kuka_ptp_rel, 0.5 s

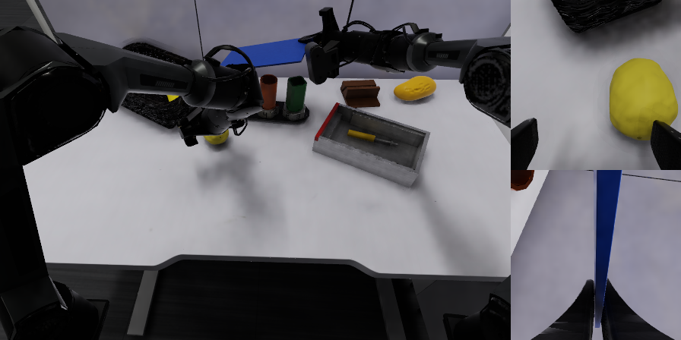R joints 17 128 -94 -68 -29 -39, 573 -63 188, 70 66 -28, 13 27 95, 4. L joints -43 114 -75 45 63 -100, 386 154 79, 42 43 -80, 62 -78 -10, 82. Camera -93 16 536, 63 4 -77, 5 -100 -1

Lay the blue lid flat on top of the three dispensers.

R: PTP_REL {A1 -4.53, A2 8.42, A3 -5.58, A4 -2.12, A5 -13.23, A6 0.38}
R: GRIP(0.0)
L: PTP_REL {A1 -0.03, A2 0.37, A3 -0.52, A4 -0.05, A5 0.49, A6 0.20}
L: GRIP(82.7)
